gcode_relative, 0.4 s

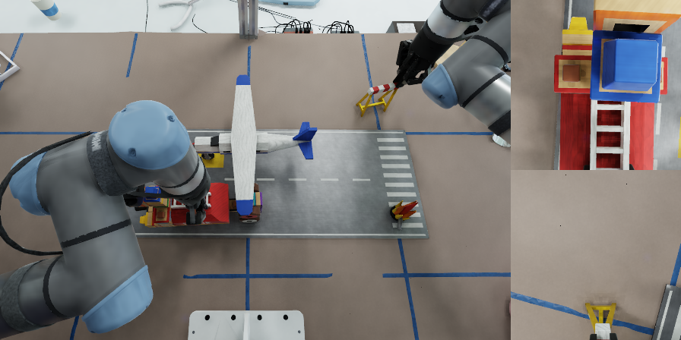R 694 -423 116, 0 1 -100, -97 -24 0, 14. L 365 95 127, 0 0 -100, 100 5 0, 33. Camera 226 -18 691, 35 -1 -94, -1 -100 1

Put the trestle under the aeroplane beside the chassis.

T1 G91 G1 X-12.3 Y-21.7 Z42.9 A-1.1 B0.2 C12.5 S0.0
T2 G91 G1 X0.0 Y0.0 Z-0.4 A0.0 B0.0 C0.0 S0.4
